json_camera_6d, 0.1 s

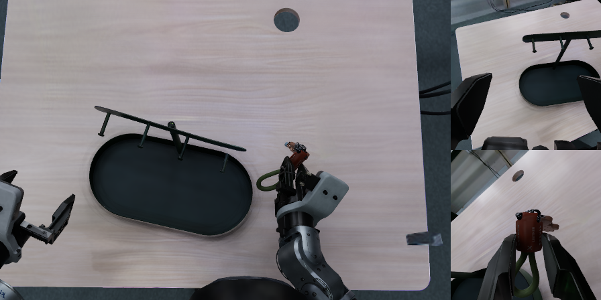R 112 27 959, 3 -76 64, 78 42 47, 23. L -246 53 784, 33 -61 72, 92 38 -11, 82. Camera 1065, 0 -21 -98
{"right": {"position": [0.112, 0.027, 0.959], "rotation": [0.628, -0.488, -0.606, 0.777, 0.421, 0.467], "gripper": 0.023}, "left": {"position": [-0.246, 0.053, 0.784], "rotation": [0.204, -0.698, -0.687, 0.920, 0.376, -0.109], "gripper": 0.082}}

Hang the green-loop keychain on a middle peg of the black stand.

{"right": {"position": [0.101, 0.036, 0.956], "rotation": [0.517, -0.505, -0.692, 0.853, 0.234, 0.467], "gripper": 0.019}, "left": {"position": [-0.246, 0.052, 0.784], "rotation": [0.204, -0.698, -0.687, 0.920, 0.376, -0.109], "gripper": 0.082}}
